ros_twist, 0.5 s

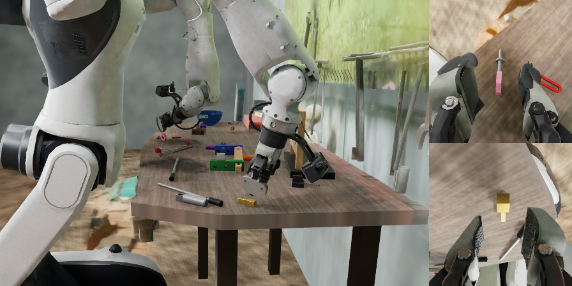R 389 -328 42, -22 14 -97, -56 -83 1, 39. L 170 328 65, -57 64 -51, 74 67 1, 35. Camera 214 -1083 336, 10 97 -24, 99 -11 0

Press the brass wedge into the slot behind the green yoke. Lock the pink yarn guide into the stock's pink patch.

right_twist: {linear: {x: 0.000, y: 0.000, z: 0.001}, angular: {x: 0.00, y: 0.00, z: 0.00}}
right_gripper: {position: 0.040}
left_twist: {linear: {x: -0.005, y: 0.006, z: -0.019}, angular: {x: 0.00, y: 0.02, z: -0.05}}
left_gripper: {position: 0.033}
